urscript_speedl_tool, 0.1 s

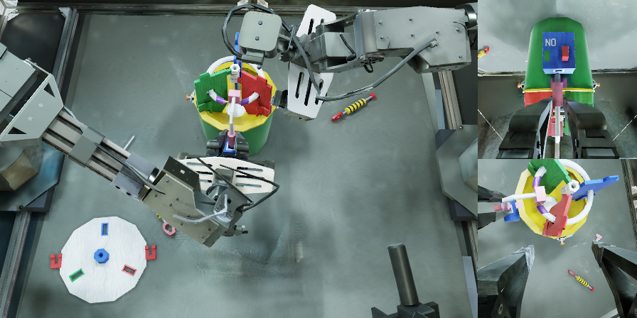R 61 579 420, -39 85 36, 22 -30 93, 63. L -18 679 374, 8 52 85, -100 -1 9, 13. Camera 836, -1 90 44, 100 1 0

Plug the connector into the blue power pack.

speedl(in_tool([0.000, 0.000, 0.000, -0.02, 0.02, 0.00]), a=5) # right
rq_move(0) # right
speedl(in_tool([0.003, 0.000, 0.002, 0.00, 0.00, 0.00]), a=5) # left
rq_move(255) # left
